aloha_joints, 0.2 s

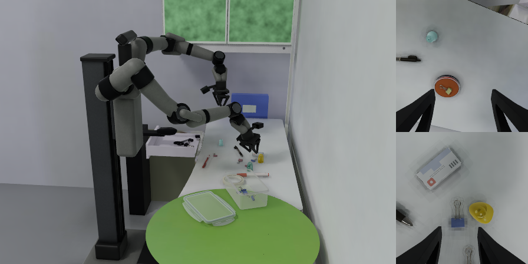R joints -33 -14 -35 -62 -10 63 -26, 568 94 49, 32 28 -90, 77 -63 8, 38. L joints -74 67 -72 -77 -38 -65 -46, 395 370 196, 1 0 -100, -33 94 0, 60. Camera 472 -1758 815, -9 94 -34, 100 9 0
[-1.292, 1.170, -1.263, -1.336, -0.669, -1.128, -0.806, 0.66, -0.569, -0.239, -0.612, -1.085, -0.176, 1.100, -0.461, 0.42]

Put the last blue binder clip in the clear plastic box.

[-1.292, 1.170, -1.263, -1.336, -0.669, -1.128, -0.806, 0.67, -0.563, -0.240, -0.610, -1.081, -0.178, 1.097, -0.457, 0.44]
